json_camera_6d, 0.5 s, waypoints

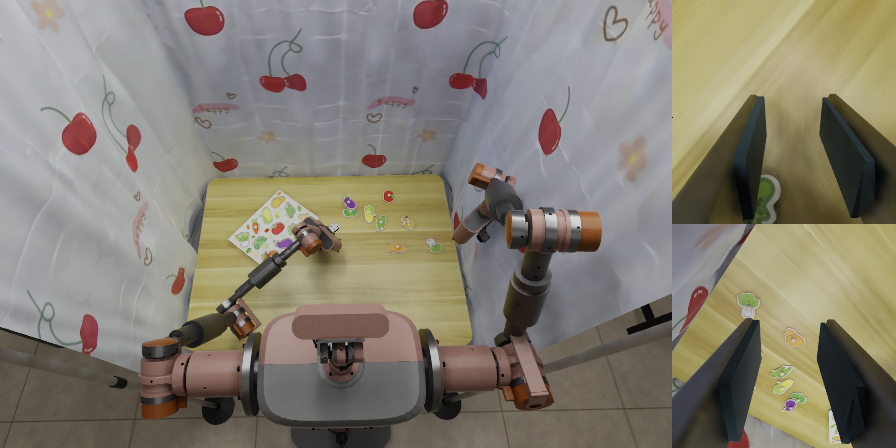R 380 39 1174, -8 44 90, -74 58 -34, 28. L -5 53 1489, 38 13 92, 66 66 -36, 26. Camera 1382, -1 -48 -88
{"right": {"position": [0.380, 0.039, 1.174], "rotation": [0.667, 0.690, -0.281, -0.742, 0.576, -0.343], "gripper": 0.028}, "left": {"position": [-0.005, 0.053, 1.489], "rotation": [0.650, -0.743, -0.161, 0.661, 0.657, -0.362], "gripper": 0.026}}

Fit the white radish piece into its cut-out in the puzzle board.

{"right": {"position": [0.380, 0.039, 1.174], "rotation": [0.665, 0.692, -0.281, -0.743, 0.575, -0.344], "gripper": 0.027}, "left": {"position": [-0.085, 0.069, 1.480], "rotation": [0.696, -0.717, -0.040, 0.660, 0.660, -0.360], "gripper": 0.026}}
